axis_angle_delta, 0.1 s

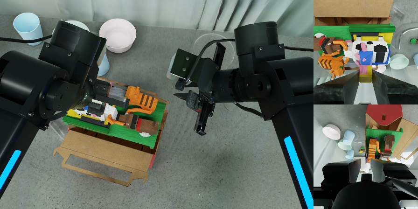R 427 -93 336, 30 57 -76, -94 30 -15, 20. L 418 85 326, 39 -13 -91, 29 96 -2, 20. Camera 168 6 853, 40 -9 -91, -2 -100 8

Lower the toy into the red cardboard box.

right position: 0.0 0.0 0.0; rotation: -0.23 -0.89 -0.40 0.1; gripper: 2.0
left position: 0.3 -0.3 -1.6; rotation: -0.03 0.92 -0.38 1.4; gripper: 0.7
